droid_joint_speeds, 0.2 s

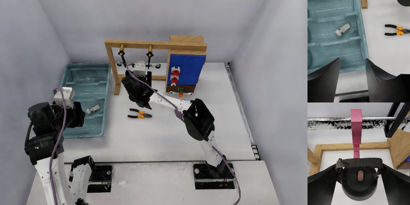R joints 52 122 100 -1 56 20, 449 57 209, 97 -10 -22, -10 -99 1, 74. L joints 16 37 64 -59 20 13, 190 312 294, 86 -10 -50, -12 -99 0, 46. Camera -167 10 942, 53 -2 -85, -2 -100 1

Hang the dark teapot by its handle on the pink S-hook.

[-0.05, 0.07, 0.06, 0.06, -0.04, -0.04, 0.64, 0.00, 0.00, 0.00, 0.00, 0.00, 0.00, 0.50]
